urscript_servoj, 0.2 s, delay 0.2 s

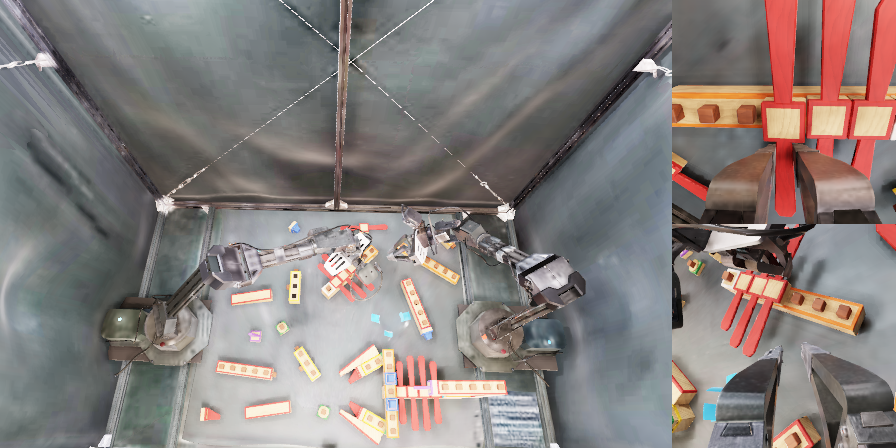R joints -61 0 44 73 53 -83, 218 -165 119, -11 79 -60, 83 -25 -49, 12. L joints 22 41 -28 3 74 66, 213 -30 53, 5 -3 -100, -70 72 -5, 10. Camera -220 17 1235, 43 -1 -90, 2 -100 2
servoj([-1.0704, -0.0031, 0.7602, 1.2730, 0.9176, -1.4545]) # right
rq_move(209) # right
servoj([0.3899, 0.7131, -0.4845, 0.0507, 1.2928, 1.1508]) # left
rq_move(216) # left

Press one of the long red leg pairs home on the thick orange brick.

rq_move(211) # right
servoj([0.3927, 0.7183, -0.4913, 0.0447, 1.2985, 1.1548]) # left
rq_move(166) # left
